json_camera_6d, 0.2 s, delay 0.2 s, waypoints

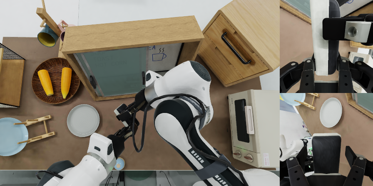R -63 79 604, -63 41 66, 50 -43 75, 78. L -30 126 608, 46 -41 79, 66 -44 -61, 36. Camera 891, 2 -15 -99
{"right": {"position": [-0.063, 0.079, 0.604], "rotation": [-0.590, -0.804, -0.070, 0.502, -0.434, 0.748], "gripper": 0.078}, "left": {"position": [-0.030, 0.126, 0.608], "rotation": [-0.594, -0.802, -0.071, 0.662, -0.436, -0.609], "gripper": 0.036}}

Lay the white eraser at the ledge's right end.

{"right": {"position": [-0.063, 0.080, 0.603], "rotation": [-0.592, -0.803, -0.070, 0.500, -0.434, 0.749], "gripper": 0.074}, "left": {"position": [-0.031, 0.126, 0.609], "rotation": [-0.596, -0.800, -0.069, 0.661, -0.440, -0.608], "gripper": 0.000}}
